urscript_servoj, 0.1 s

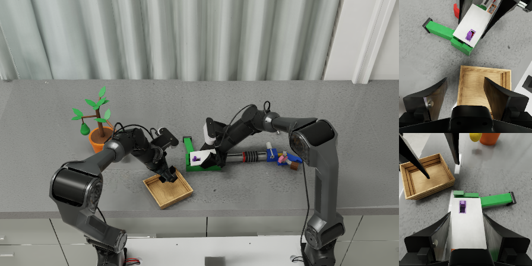R joints 28 106 -68 54 49 -95, 288 19 37, -2 67 -74, 100 3 0, 57. L joints -23 70 -42 -24 45 49, 225 142 51, 26 -37 -89, -82 -57 0, 70. Camera -653 64 1065, 71 -2 -70, -2 -100 0
servoj([0.4908, 1.8495, -1.1906, 0.9483, 0.8499, -1.6658]) # right
rq_move(109) # right
servoj([-0.4004, 1.2181, -0.7269, -0.4172, 0.7772, 0.8577]) # left
rq_move(77) # left

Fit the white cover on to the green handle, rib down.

servoj([0.4962, 1.8360, -1.1951, 0.9583, 0.8470, -1.6563]) # right
rq_move(213) # right
rq_move(75) # left
